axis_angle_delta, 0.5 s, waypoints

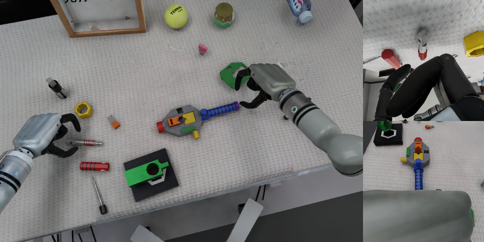R 424 -156 59, 0 73 -69, 100 3 2, 32, tips -17 95 112, -33 122 134, -29 87 77, -41 86 60, -60 81 54. L 406 267 44, -17 -71 -69, 96 -29 7, 38, tips 18 91 116, 42 122 139, 36 84 80, 49 85 63, 64 81 53. Camera 154 62 770, 31 -8 -95, -22 -98 0

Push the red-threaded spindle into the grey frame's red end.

right gripper: 3.9; thumb: 0.0 0.0 0.0; index: 0.0 0.0 0.0
left position: 0.1 -0.1 -3.5; rotation: 0.37 0.92 -0.13 3.1; gripper: 3.4; index: 0.0 0.0 0.0
